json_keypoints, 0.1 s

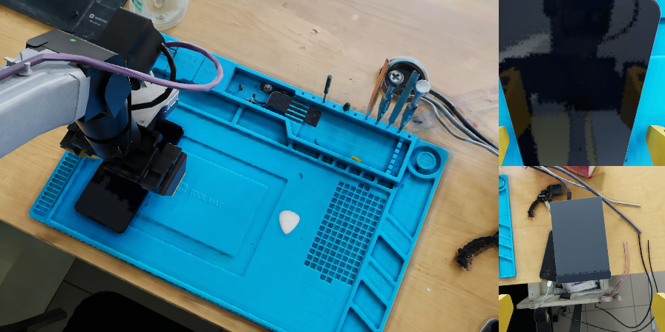R 274 -296 311, 47 1 -88, 0 -100 -1, 93. L 326 280 18, -1 -3 -100, 7 -100 3, 92. Camera 161 -13 783, 29 20 -94, 51 -86 -2
{"right": {"points": [217.1, -297.3, 416.7, 273.8, -239.3, 311.8, 274.4, -352.3, 310.4]}, "left": {"points": [326.6, 283.9, 137.7, 329.7, 224.5, 19.4, 321.8, 336.0, 16.1]}}

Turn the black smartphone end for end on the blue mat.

{"right": {"points": [217.1, -297.3, 416.8, 273.8, -239.3, 311.9, 274.4, -352.2, 310.5]}, "left": {"points": [326.9, 283.3, 177.2, 328.3, 225.6, 57.8, 323.6, 338.5, 56.7]}}
